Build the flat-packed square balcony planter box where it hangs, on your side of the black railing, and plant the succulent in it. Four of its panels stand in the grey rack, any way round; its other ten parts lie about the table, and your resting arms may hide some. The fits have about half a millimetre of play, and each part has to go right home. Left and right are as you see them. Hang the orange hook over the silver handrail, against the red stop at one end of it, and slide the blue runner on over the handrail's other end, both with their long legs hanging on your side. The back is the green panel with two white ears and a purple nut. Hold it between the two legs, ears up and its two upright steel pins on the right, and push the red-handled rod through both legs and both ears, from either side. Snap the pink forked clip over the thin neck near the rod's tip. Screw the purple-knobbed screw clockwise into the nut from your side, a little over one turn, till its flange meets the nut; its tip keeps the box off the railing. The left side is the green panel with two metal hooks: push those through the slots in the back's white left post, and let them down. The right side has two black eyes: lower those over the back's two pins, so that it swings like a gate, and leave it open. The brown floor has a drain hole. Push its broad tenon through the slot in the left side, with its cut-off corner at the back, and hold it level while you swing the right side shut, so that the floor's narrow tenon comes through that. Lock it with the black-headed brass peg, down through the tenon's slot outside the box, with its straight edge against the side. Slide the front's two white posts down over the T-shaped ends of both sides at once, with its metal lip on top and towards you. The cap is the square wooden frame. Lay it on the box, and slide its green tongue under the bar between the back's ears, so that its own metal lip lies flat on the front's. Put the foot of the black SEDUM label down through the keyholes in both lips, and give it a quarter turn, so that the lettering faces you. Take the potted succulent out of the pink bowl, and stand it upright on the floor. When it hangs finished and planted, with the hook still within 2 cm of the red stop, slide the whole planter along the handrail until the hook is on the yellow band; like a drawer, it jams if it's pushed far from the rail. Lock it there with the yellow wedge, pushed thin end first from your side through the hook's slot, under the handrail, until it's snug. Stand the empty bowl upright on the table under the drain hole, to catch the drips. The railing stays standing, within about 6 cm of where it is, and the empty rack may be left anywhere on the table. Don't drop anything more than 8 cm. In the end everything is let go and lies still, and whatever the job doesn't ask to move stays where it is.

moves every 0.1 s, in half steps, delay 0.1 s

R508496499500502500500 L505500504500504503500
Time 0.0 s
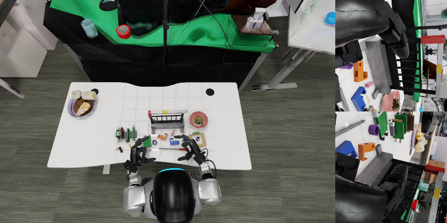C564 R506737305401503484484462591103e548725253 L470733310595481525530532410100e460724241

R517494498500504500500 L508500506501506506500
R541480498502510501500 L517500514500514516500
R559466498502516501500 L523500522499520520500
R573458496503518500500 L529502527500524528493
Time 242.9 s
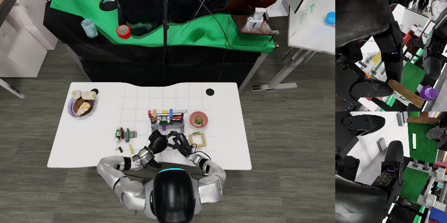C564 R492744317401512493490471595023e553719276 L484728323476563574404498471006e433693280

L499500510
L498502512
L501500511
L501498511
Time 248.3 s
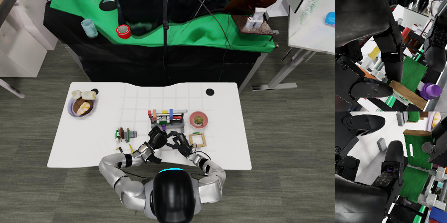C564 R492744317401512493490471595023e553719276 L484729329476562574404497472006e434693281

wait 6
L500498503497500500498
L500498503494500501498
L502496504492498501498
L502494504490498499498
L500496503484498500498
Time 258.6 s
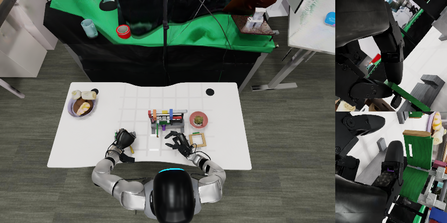C564 R492744317401512493490471595023e553719276 L436749330466580549416498446007e428694272

L504480514508502499497
L504480514508504499497
L504480514510502501497
L503484513507502501497
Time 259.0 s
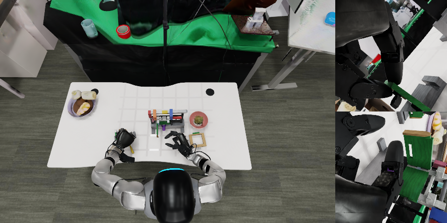C564 R492744317401512493490471595023e553719276 L436748331466580550416498446007e428694272

L502490507
L502496501
hold
hold
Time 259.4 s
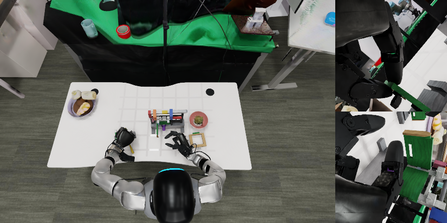C564 R492744317401512493490471595023e553719276 L436747332466578552416499446007e428693272

hold
hold
R510498501498498499500 L502488501
R520496501497496497500 L500474503501502498497
R540482505491490498500 L505452512507504495497
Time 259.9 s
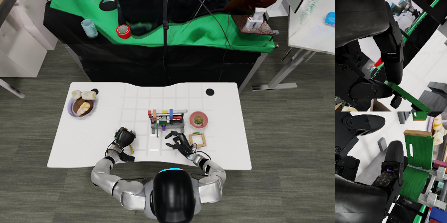C564 R493744317401513492489471595023e555718276 L436746332466578552416499447007e428692272

R555472509486488498500 L513440522509506492497
R551468511484484497500 L522430529513508487497
R532468508481482497500 L526428532513508485497
R523472506481480497500 L528428532514510483497
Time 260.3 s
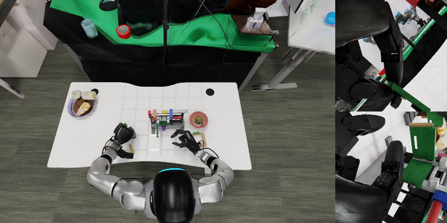C564 R502740317403515483480479596023e562713276 L438735335471576559414506450007e426687271

R536474510481484495500 L528426529515510482497
R547470513482486493500 L531424526517512483497
R557466516484490492500 L531422526517512483497
R538474514488494495500 L524444518510510488497
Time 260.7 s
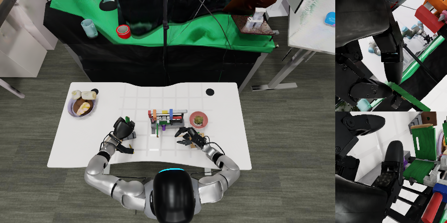C564 R509736317406517471469491595023e567707278 L442722340482572567411517457007e425683272

R534470513493500502500 L525444513510510488497
R537462512496502507500 L532436511513514487497
R548452517498506509500 L538422514517516483497
R535464514498504509500 L529444509512512486497
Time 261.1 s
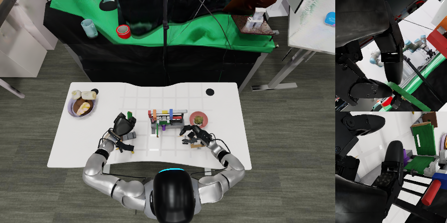C564 R516732318407516468467497594023e571703278 L446712342491568573410525466007e425679272

R522472511499504507500 L533446504510514488497
R518478510501504506500 L541438501510520488497
R522478511502506504500 L550430500513524487497
R515482510502504504500 L560438490510528488497
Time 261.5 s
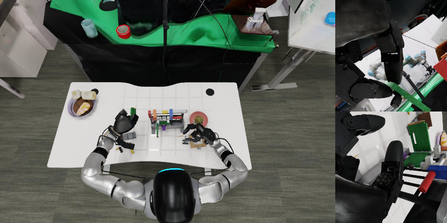C564 R519728319406512469468498595023e573700277 L452703342502563578408532477007e425677272

R511486509 L568446484508532491497
R506490508 L558458483505528494497
R506490508 L560476478501530498497
R507492511 L567490470499534502497
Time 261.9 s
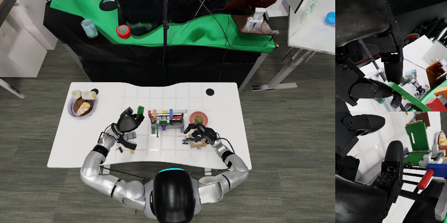C564 R520727319406510469468498595023e573700276 L461695339518560578407536494007e425674272

R507492511 L557494475499528502497
R506494508 L558508471496530505497
R503494505 L562518466494530508497
R503496503 L555518468494528508497
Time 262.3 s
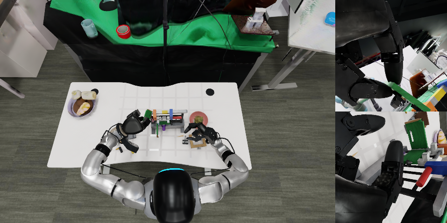C564 R520726320405510470469497595023e573700276 L470695334529562573406534509007e426674273

L555520465494526508497
L558524462494528510497
L556522464495528509497
L559514461496528507497
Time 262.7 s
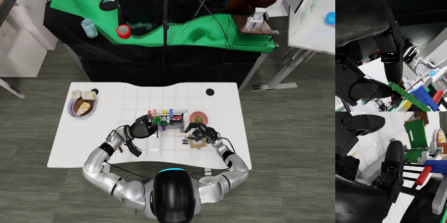C564 R521726320405510470470497595023e573700276 L479699328537566565407529523007e427674276

L564508457498528506497
L567504457499528504497e510514516
L566486461506528499497e511512517
L568464468511526493497
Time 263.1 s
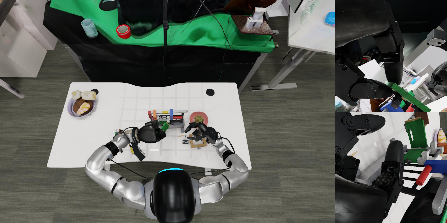C564 R521726320405511470470497595023e573700276 L489701321544568558411526538007e428675278

L570452470513526490497
L571448474516528490497
L569444482519530493497
L553458490515522494497
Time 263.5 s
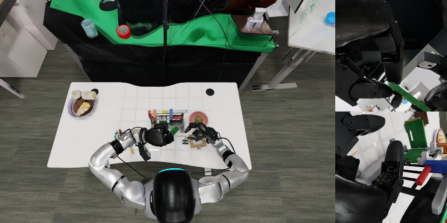C564 R521726320405510470470496595023e573700276 L500694316556562555420525554007e431675282

L544490500512522507497
L542518509511524517497
L538546514510528529497
L523568516506522534497
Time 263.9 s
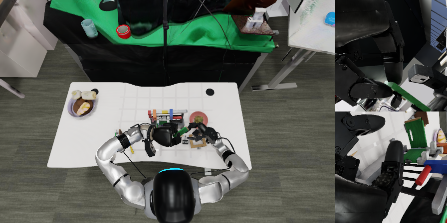C564 R521726320405510470470496595023e573700276 L509693315562560551429516568007e438674288

L510550513502512523497
L505546509502510523497
L504542508502510523497
L506544508502512523497
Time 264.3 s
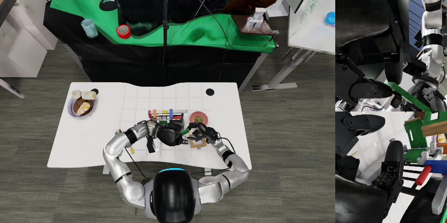C564 R521726320405510470470496595023e573700276 L511703317556569546434503575007e444675293

L502530507500506516497
L501524506501504514497
L502520504503504513497
L503520503503506513497
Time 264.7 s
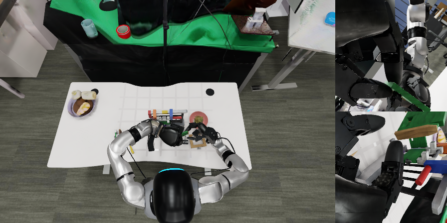C564 R521726320405510470470496595023e573700276 L511709318550574545437496578007e448675295

L503516503501506511497
L503514503501504508497
L503510503501504506497
L503510503501504506497
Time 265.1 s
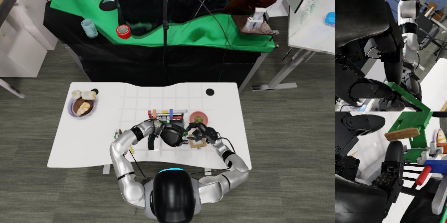C564 R521726320405510470470496595023e573700276 L511713318547577544440491579007e450675296

L503512503501504508497
L503508503501502506497
L503502503
L504498501
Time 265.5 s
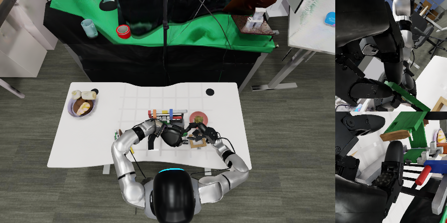C564 R521726320405510470470496595023e573700276 L511715318544578544441489580007e452675297

L504498501
L506498499
L506498499
L503496500
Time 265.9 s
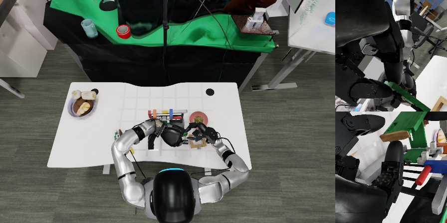C564 R521726320405510470470496595023e573700276 L511715318544578543442488580007e452675297

hold
hold
hold
hold
hold
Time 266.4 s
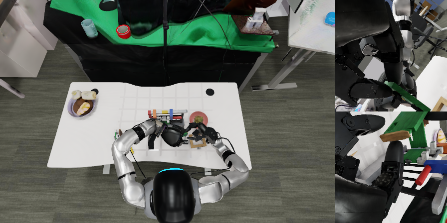C564 R521726320405510470470496595023e573700276 L511715318545578543442488580007e452675297

hold
R490502499500500500496
R480504496500498500500
R472506493
R472508490
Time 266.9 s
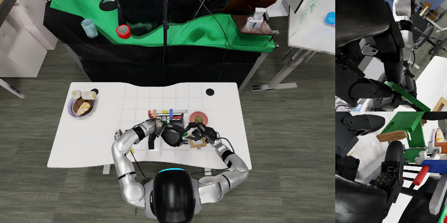C564 R519726320405510471470496595023e573700277 L511714318545578543442489580007e452675297

R475508489500496500500
R478506492
R484506494
R484506494
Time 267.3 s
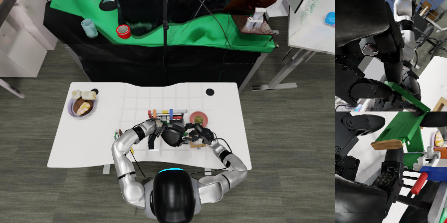C564 R516726319405509470469495595023e572701277 L511714318545578543442489580007e452675297

R481506492
R479506490
R486506491498496499478
R491504495498496499478
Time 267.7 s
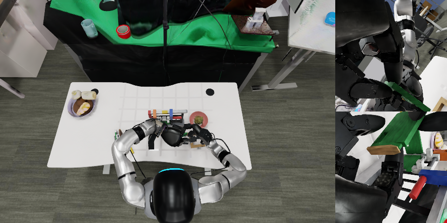C564 R513727319405509470469495595019e572701277 L511714318545578543442489580007e452675297

R495504496500498497486
R497504497
R495504496
R497504497
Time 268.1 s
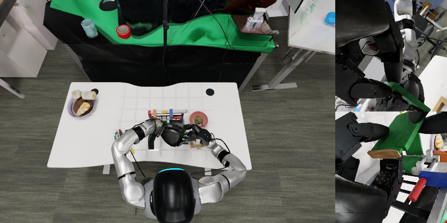C564 R513727318405510469469495595005e572702277 L511714319544578544441488580006e452675297

R497504497
R497502497
R497502497
hold
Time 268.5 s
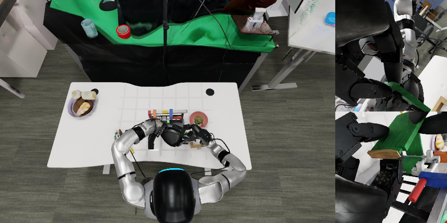C564 R513727318405510469468495595005e572702277 L511715319544579543442488580006e452675297

hold
hold
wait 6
L503500500500500500515
L501500498500500500515
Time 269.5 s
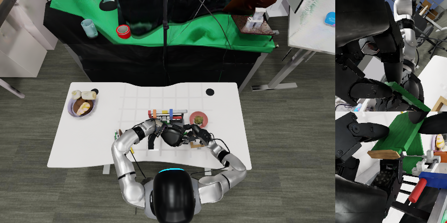C564 R513727318405511469469495595005e572702277 L511715319544579543441488580006e452675297

L501500498500500500510
R503496503 L494504498497500503507
R505496504 L496504499499500504506
R505496504 L496504499499500504506
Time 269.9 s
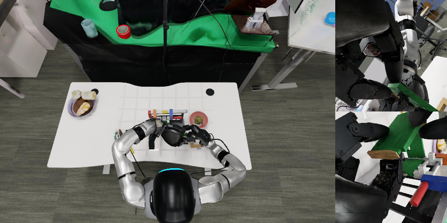C564 R512728317406511468467497594005e572702278 L512714319545578544442489580010e452675297

R505498504 L497502500499500502505
R503500503 L497502500499500502505
L499502502500500500505
L496496499500500500505
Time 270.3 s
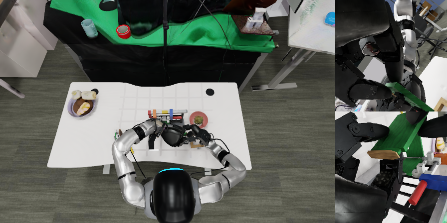C564 R512727318406511468467496594005e572702278 L512714318545578543442489581011e452675297

L492488494502500501505
L486478488500500500505
L484470482
L487470481
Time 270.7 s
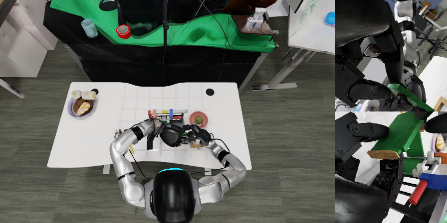C564 R513727318406511468468496595005e572702277 L509712318544578544441488580011e450673296

L491474482
L497484487
L501492493
L503496497
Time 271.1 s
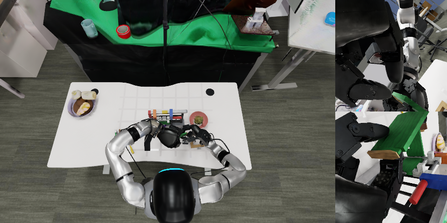C564 R513727318406511468468496595005e572702277 L508709315544579543442488580011e447671294

hold
hold
R506504502500502497499 L497494503504500501500
R512508505501504496499 L494492508509500502500
R526518509502514488499 L482484516516500506500
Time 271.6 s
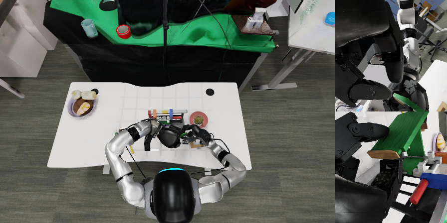C564 R513728318406511469468496595005e572702277 L508708315544578544442488580012e447670294

R537526515504522483499 L475480524525500508500
R533528520503530484499 L464478530532496511500
R518524523501536493499 L463480532537496515500
R492516516496538507499 L460494532536488520500
